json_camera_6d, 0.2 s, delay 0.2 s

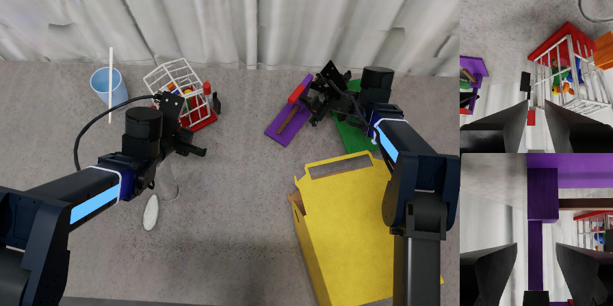R 191 -157 917, -71 -33 62, -61 73 -31, 42. L -106 -56 809, 30 -38 87, -92 -36 17, 21. Camera 873, -2 -39 -92
{"right": {"position": [0.191, -0.157, 0.917], "rotation": [0.355, 0.595, 0.721, -0.606, 0.734, -0.308], "gripper": 0.042}, "left": {"position": [-0.106, -0.056, 0.809], "rotation": [-0.248, 0.855, 0.455, -0.920, -0.355, 0.167], "gripper": 0.021}}

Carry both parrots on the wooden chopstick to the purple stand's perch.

{"right": {"position": [0.213, -0.137, 0.889], "rotation": [0.364, 0.589, 0.722, -0.577, 0.751, -0.321], "gripper": 0.042}, "left": {"position": [-0.159, -0.059, 0.804], "rotation": [-0.167, 0.876, 0.452, -0.963, -0.243, 0.115], "gripper": 0.021}}
